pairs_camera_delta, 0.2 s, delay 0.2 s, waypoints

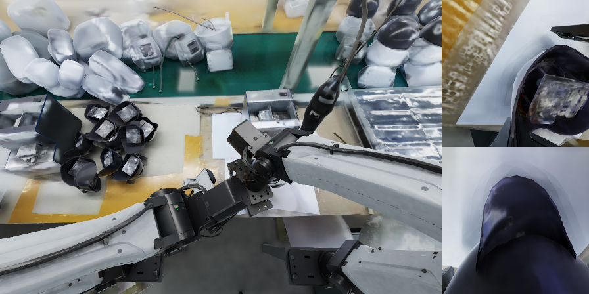R 58 127 507, -24 53 81, 37 83 -43, 96. L 31 151 481, 44 15 89, 66 -72 -21, 3. Camera 543, -2 -44 -90

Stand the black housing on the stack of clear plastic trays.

R: position x=+0 y=-1 z=+0 rotation rx=+0.3 ry=+0.2 rz=+0.0 grip=-5 | L: position x=+0 y=+0 z=+0 rotation rx=-0.1 ry=-0.3 rz=-0.3 grip=-3
